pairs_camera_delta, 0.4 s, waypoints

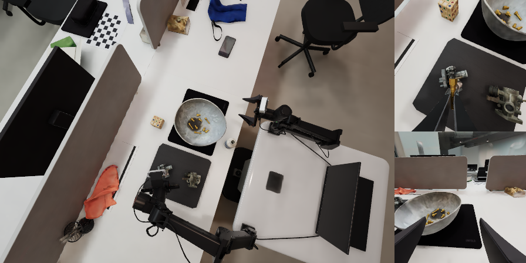R 237 -126 838, -96 -29 4, 29 -93 22, 88. L -169 224 790, -6 -43 90, 99 -11 2, 8. Camera 967, 1 -20 -98

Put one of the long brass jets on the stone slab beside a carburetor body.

R: position x=+0 y=+0 z=+0 | L: position x=-37 y=+47 z=-2 rotation rx=+2.8 ry=-3.9 rz=+8.7 grip=-8
